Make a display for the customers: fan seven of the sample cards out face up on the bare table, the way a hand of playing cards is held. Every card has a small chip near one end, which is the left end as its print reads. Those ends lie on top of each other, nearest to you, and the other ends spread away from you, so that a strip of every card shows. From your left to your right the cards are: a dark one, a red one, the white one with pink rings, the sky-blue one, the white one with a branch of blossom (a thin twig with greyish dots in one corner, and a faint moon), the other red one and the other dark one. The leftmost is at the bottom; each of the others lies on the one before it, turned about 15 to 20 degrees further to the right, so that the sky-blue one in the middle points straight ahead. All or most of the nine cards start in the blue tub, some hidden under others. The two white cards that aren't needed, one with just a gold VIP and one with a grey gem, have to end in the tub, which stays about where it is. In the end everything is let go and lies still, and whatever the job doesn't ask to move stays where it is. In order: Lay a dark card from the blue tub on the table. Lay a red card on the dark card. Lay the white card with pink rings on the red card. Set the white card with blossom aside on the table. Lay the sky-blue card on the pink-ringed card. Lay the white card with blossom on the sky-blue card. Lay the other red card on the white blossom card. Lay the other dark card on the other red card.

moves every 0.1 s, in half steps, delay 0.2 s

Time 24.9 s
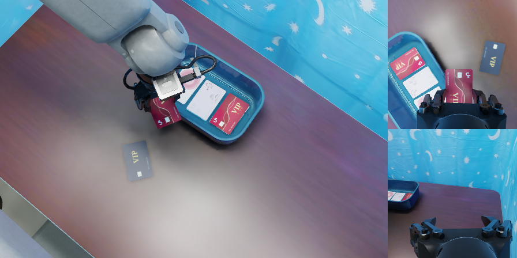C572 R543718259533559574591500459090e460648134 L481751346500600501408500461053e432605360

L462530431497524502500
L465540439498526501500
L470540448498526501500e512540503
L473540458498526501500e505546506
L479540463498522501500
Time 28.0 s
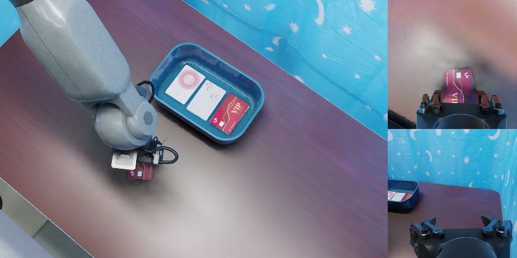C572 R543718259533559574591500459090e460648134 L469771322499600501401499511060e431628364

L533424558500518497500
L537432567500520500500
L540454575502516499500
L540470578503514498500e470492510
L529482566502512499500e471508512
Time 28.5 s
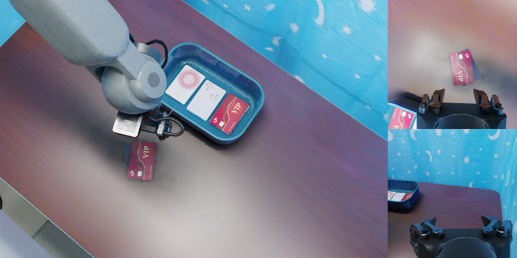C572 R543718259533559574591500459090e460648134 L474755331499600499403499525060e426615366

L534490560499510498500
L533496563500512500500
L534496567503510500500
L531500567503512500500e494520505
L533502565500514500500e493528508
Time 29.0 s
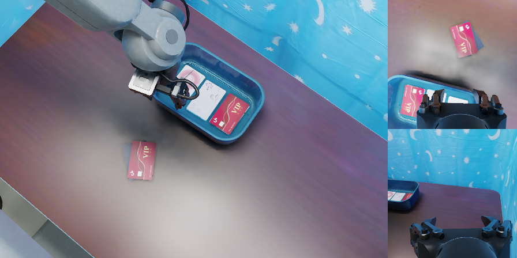C572 R543718259533559574591500459090e460648134 L483751349500600500407500538060e422614367

L527504555499510498500
L525510549502510499500
L520516535500510500500
L514518527500508500500e501528502
L510514525500506500500e495526504
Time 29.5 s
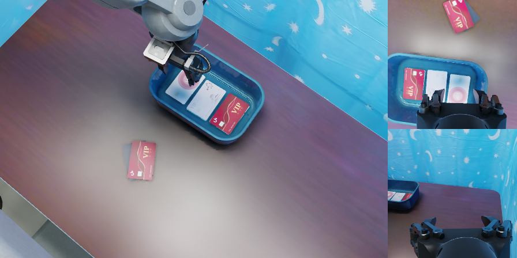C572 R543718259533559574591500459090e460648134 L490752362500600500413500549060e423619368

L504508512
L502510506500504500500
L501514502499506498500
L500516500499506498500
L497514502500506500500
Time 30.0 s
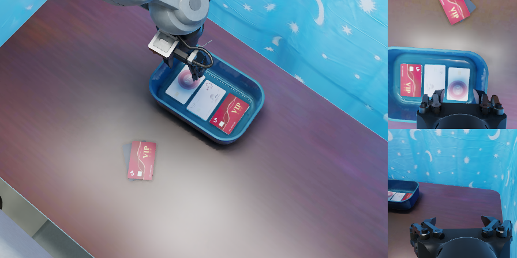C572 R543718259533559574591500459090e460648134 L492755366500600501416500554060e423623368

L498512501e494520502
L499514498500506500500e492522503
L499512498
L500506500
hold
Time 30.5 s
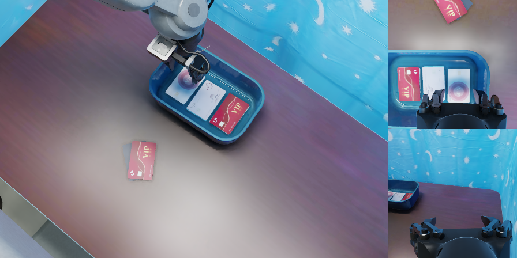C572 R543718259533559574591500459090e460648134 L492758366500600501418500558060e423626368

hold
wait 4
L500520503
L500536503
L498538501
L501528502
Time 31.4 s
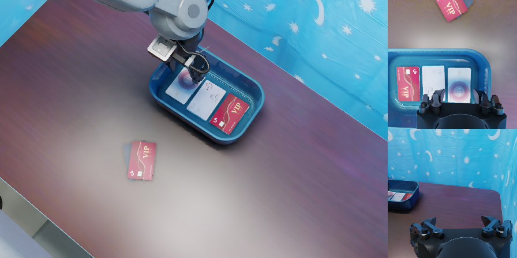C572 R543718259533559574591500459090e460648134 L493760367501600501419500558060e423628368

L501522504e497530500
L500520503e494530499
L498518501
L500508503
L501506502
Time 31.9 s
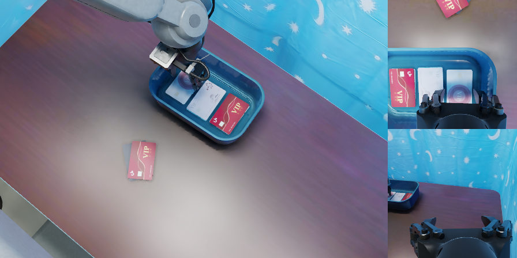C572 R543718259533559574591500459090e460648134 L493767367501600500419500558060e424635367

L502510499
L502512499
L500510500e496518501
L500506500e493518501
L499506498
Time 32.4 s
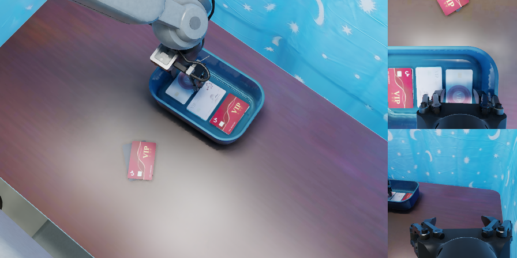C572 R543718259533559574591500459090e460648134 L493770367501600501419500558060e424637367

hold
hold
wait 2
L498500501500500500495
L498500501500500500495
L498500501500500500494
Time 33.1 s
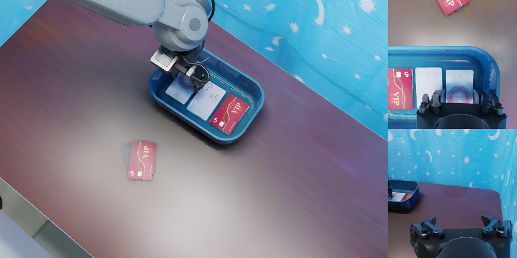C572 R543718259533559574591500459090e460648134 L493771367501600500419500558059e423639367

L500500500500500500494
L500500500498500501494
L500500500498500501494
L501500502500500500495
L500500497500500500495
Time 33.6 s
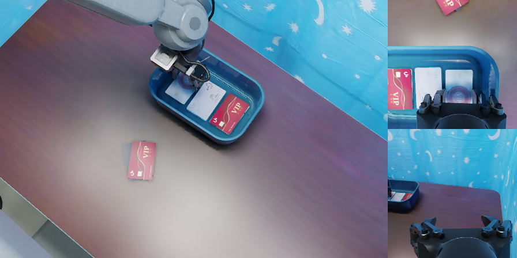C572 R543718259533559574591500459090e460648134 L493771367500600500419500558053e423639367

L500480497500500500507
L500460497
L504430502500494500500
L502414503500490500500
L505416504502478499500e467468513
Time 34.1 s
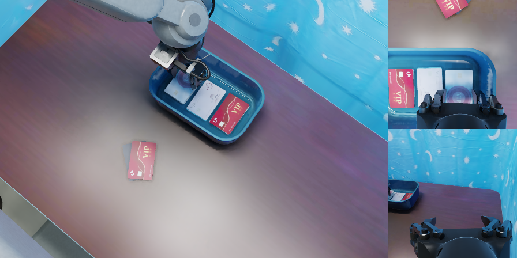C572 R543718259533559574591500459090e460648134 L492766367499600500418500557053e422636368

L504428502500468497500e467482513
L504460495499480498500
L504484499
hold
hold
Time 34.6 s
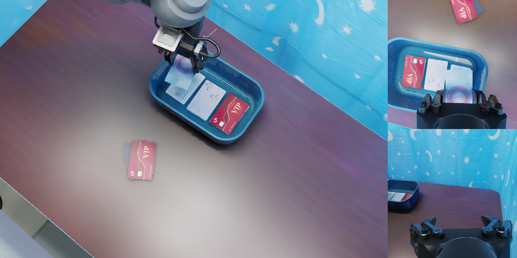C572 R543718259533559574591500459090e460648134 L493751367500600500409500542053e416630370

hold
L492498481
L485498464
L473500445499500498500
L467500437
L468500439
L469498438498500501500e481512505
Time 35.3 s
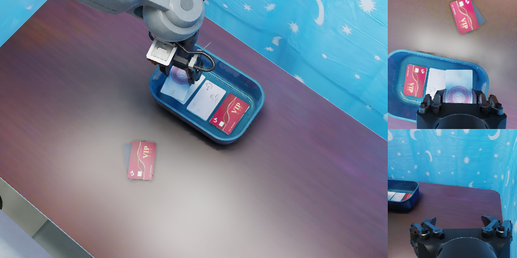C572 R543718259533559574591500459090e460648134 L490751361500600501409500541053e415629371

L466498440e481516505
L467502432
L467510432
L467516432
L464518434
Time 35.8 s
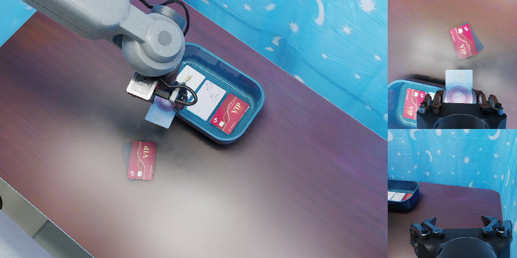C572 R543718259533559574591500459090e460648134 L482751344500600500409500540053e411631372

L467528437500500500500e499536498
L471540439e502546496
L472540444
L481538459
L485540468
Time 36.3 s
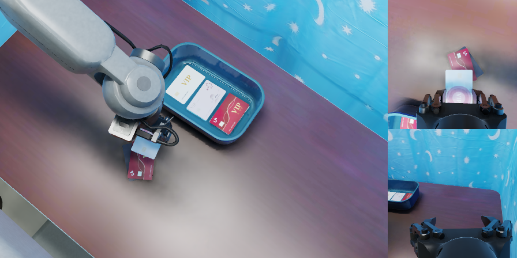C572 R543718259533559574591500459090e460648134 L474757329500600501408500540053e411638371

L486538473
L491524485
L495522494500498500500
L499524496
L498524497
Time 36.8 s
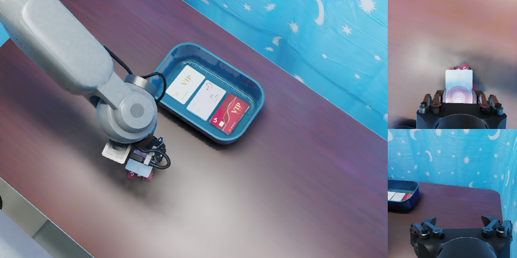C572 R543718259533559574591500459090e460648134 L471765323500600500408500540053e413644370

L499520498
L499516498
L499514498
L501514502e496518498
L501516502e495518496
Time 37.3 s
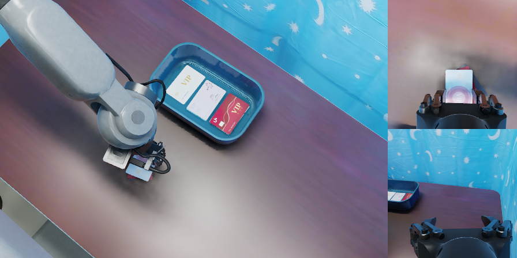C572 R543718259533559574591500459090e460648134 L471769322500600500408500540053e414647369

L498514501
L500508503500498500514
L500504503500500500506
hold
hold
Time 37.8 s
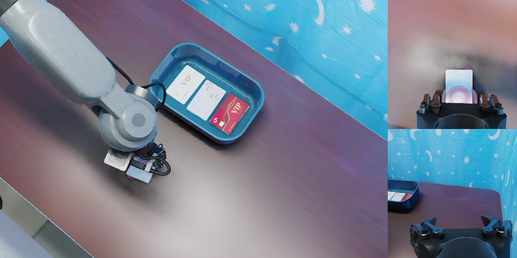C572 R543718259533559574591500459090e460648134 L471772322500600500408500539059e414649368

hold
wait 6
L501482502
L501462502
L518434514500502500500
L530420525500506500500
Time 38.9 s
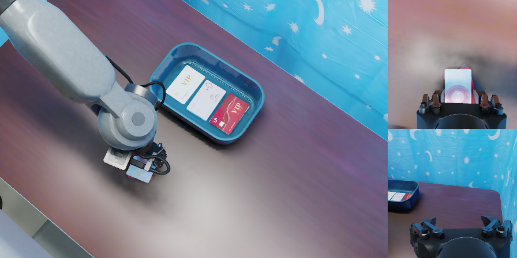C572 R543718259533559574591500459090e460648134 L471770322500600500408500539059e413648369

L550424545500508497500
L558432556500508497500e495468506
L559454563502504499500e500484503
L557472560502504499500
L548482552
